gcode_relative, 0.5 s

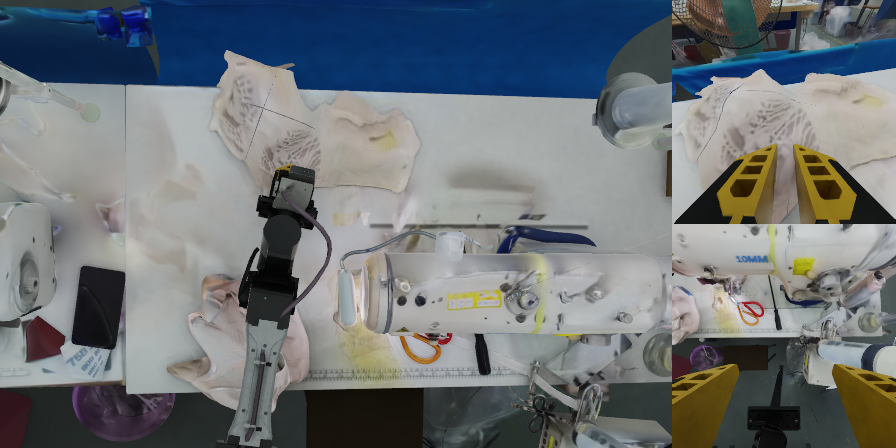R 274 -278 304, 48 0 -88, 0 -100 0, 94. L 724 106 43, 85 -20 -48, -22 -98 1, 14. Camera 677 148 1107, -4 -11 -99, 1 -99 11

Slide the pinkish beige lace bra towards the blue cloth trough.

T2 G91 G1 X-0.4 Y-1.3 Z-1.6 A0.0 B0.0 C0.0 S0.0
